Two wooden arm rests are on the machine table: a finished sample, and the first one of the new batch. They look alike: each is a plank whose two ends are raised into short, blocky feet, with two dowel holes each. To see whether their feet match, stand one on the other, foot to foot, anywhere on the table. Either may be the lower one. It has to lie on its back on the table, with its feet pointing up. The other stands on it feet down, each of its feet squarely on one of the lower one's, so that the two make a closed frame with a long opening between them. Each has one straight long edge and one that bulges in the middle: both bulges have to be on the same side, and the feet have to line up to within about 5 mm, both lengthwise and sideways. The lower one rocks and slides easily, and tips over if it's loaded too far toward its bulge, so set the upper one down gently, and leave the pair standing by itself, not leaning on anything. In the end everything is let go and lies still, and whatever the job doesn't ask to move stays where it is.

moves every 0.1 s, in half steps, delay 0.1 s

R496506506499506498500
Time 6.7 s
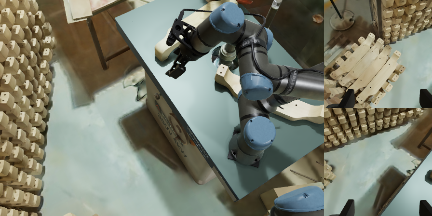C566 R507707387455588515531500595087 L453702218451586512530504595087

R491512513498512496500
R479526527497528493500
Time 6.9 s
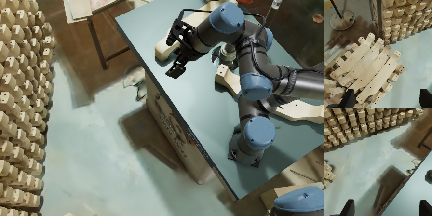C566 R507708387456588515532500595087 L453702218451586512530504595087

R472534539496538491500
R460554558495558489500
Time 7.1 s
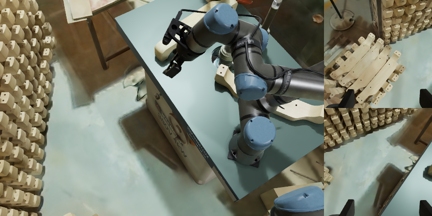C566 R506709389458589517537500593087 L453702218451586512530504595087

R457566570496568486500
R453580581499578487500
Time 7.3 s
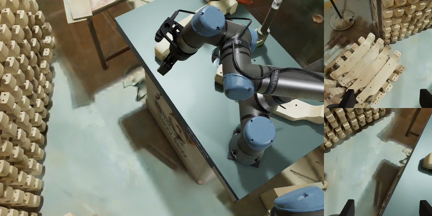C566 R501715395466591523556500583087 L453702218451586512530504595087

R457584584503580488500
R461592588507582490500
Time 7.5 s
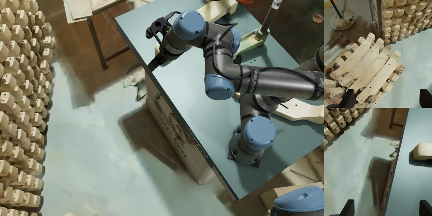C566 R498720400474592528570498571087 L453702218451586512530504595087

R464592589509584491500
R474598591515582493500
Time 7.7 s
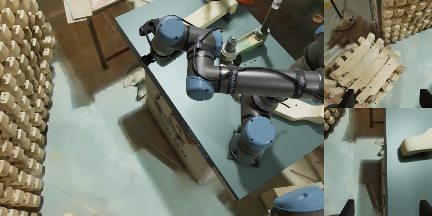C566 R494731410489592537589493545087 L453702218451586512530504595087

R476600592518582496500
R485608593523580498500
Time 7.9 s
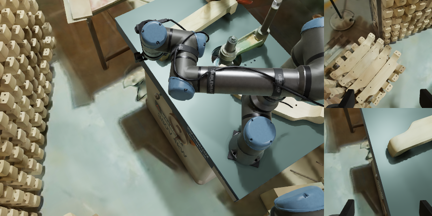C566 R492740418501591542597489520087 L453702218451586512530504595087

R487610592526580499500
R496610588531574501500
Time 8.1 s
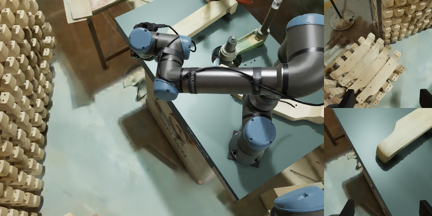C566 R490747424510588546599488501087 L453702218451586512530504595087

R500608586534570502500
R506596574532558503500
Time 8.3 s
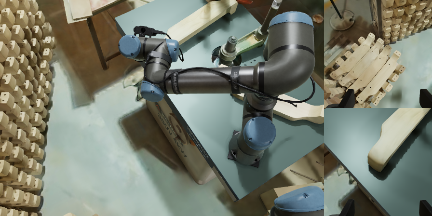C566 R490759434524583551595490471087 L453702218451586512530504595087

R507584563528548503500
R506556541521532502500
